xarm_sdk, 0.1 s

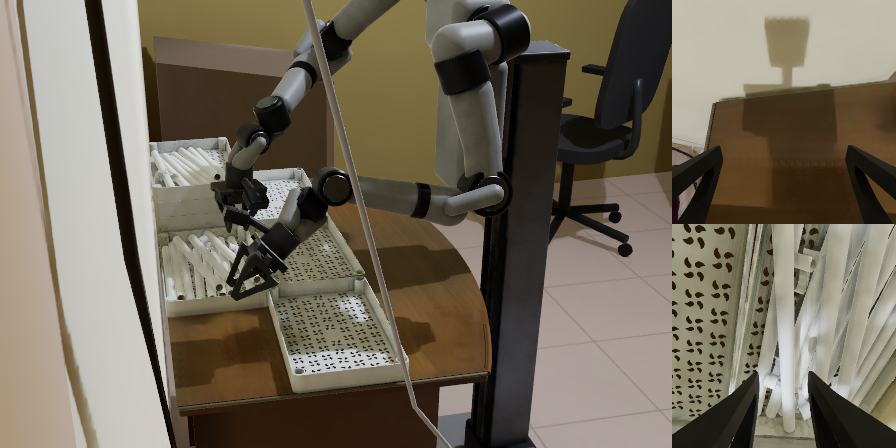R 510 -43 103, 8 2 -100, 96 27 9, 34. L 551 279 128, 75 13 -65, -1 -98 -20, 89. Base. Camera 685 1656 834, -20 -90 -39, -98 22 0
right.set_servo_cartesian([510.2, -42.6, 103.3, 175.1, 0.0, 105.5])
right.set_gripper_position(324)
left.set_servo_cartesian([551.2, 278.8, 127.9, -162.7, -46.7, -13.6])
left.set_gripper_position(839)
base.move(0.0, 0.0, 0.0)

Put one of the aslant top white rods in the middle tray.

right.set_servo_cartesian([510.3, -42.6, 103.3, 175.0, 0.0, 105.5])
right.set_gripper_position(333)
left.set_servo_cartesian([551.3, 279.0, 128.1, -162.6, -46.8, -13.5])
base.move(3.3, 0.7, 0.0)
